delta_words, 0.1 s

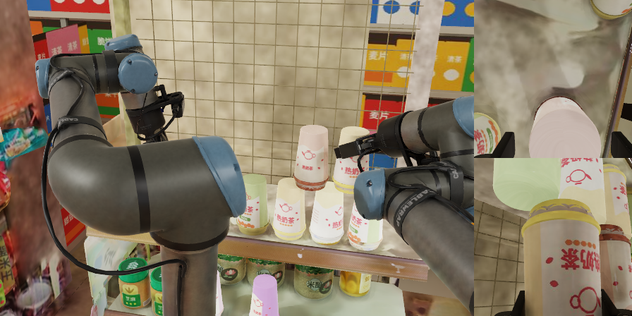R 234 394 939, -45 50 74, -85 0 -52, 64. L -167 502 1062, 26 96 1, 3 0 -100, 88. Camera 883, 0 40 92, 100 0 0

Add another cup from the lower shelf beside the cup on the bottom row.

R down 3 open 17 L right 5 down 14 near 1 tipaway 0 close 4
